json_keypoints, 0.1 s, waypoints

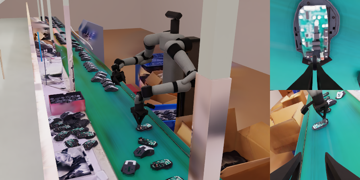R 344 -65 194, -11 96 -27, 94 1 -35, 37. L 350 286 52, 0 0 -100, -26 97 0, 6. Camera 916 1763 842, -32 -88 -34, -94 34 0
{"right": {"points": [356.3, -179.8, 226.3, 316.7, -65.1, 203.6, 370.4, -64.8, 183.7]}, "left": {"points": [350.5, 285.1, 171.5, 346.9, 298.2, 51.6, 353.5, 273.0, 51.5]}}

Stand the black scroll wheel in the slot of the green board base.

{"right": {"points": [357.3, -180.2, 225.9, 316.8, -65.8, 203.7, 370.7, -65.1, 183.6]}, "left": {"points": [351.3, 286.9, 165.5, 347.6, 295.9, 45.4, 353.0, 275.2, 45.6]}}
